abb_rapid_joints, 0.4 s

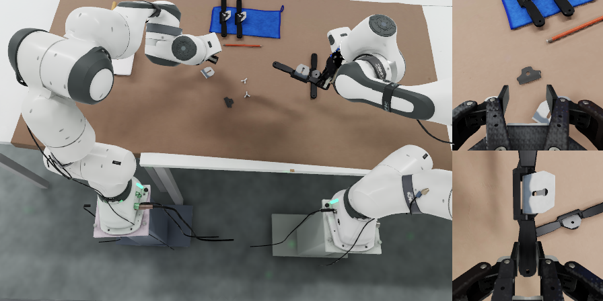R joints 42 -37 -22 -158 -11 136 -37, 368 -260 151, 17 17 -97, 92 -38 9, 24. L joints -13 3 -17 -139 77 169 -75, 517 159 65, 58 -7 -81, -32 -94 -15, 53. Camera -299 25 1114, 37 2 -93, 7 -100 1
T_ROB_R: MoveAbsJ [41.5,-37.2,-22.0,-157.7,-11.5,136.2,-37.4], vmax, fine, tool0;
T_ROB_R: g_MoveTo 23.6;
T_ROB_L: MoveAbsJ [-12.9,3.3,-17.1,-138.6,76.6,168.7,-74.8], vmax, fine, tool0;
T_ROB_L: g_MoveTo 53.3;

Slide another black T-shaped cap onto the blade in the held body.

T_ROB_R: MoveAbsJ [41.7,-38.3,-23.1,-159.1,-10.8,138.1,-39.1], vmax, fine, tool0;
T_ROB_R: g_MoveTo 0.0;
T_ROB_L: MoveAbsJ [-12.4,6.3,-20.0,-134.3,40.7,161.1,-46.4], vmax, fine, tool0;
